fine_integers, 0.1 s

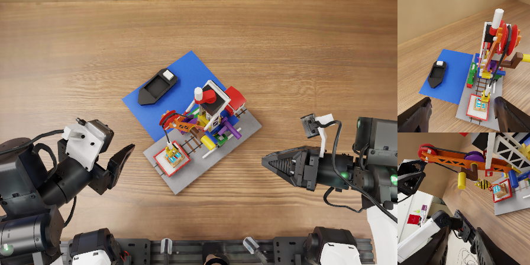R 173 -110 266, 24 91 -33, 36 -40 -84, 26. L 208 181 298, 71 -52 -48, -59 -81 -1, 58. Camera 29 21 890, 31 1 -95, -1 -100 -1
17290,-10964,26618,-19313,-2050,-4916,2628,20847,18144,29777,23332,-7703,13942,5757

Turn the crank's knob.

17288,-10963,26615,-19313,-2051,-4916,2585,21123,18683,30853,23431,-7518,14084,5766
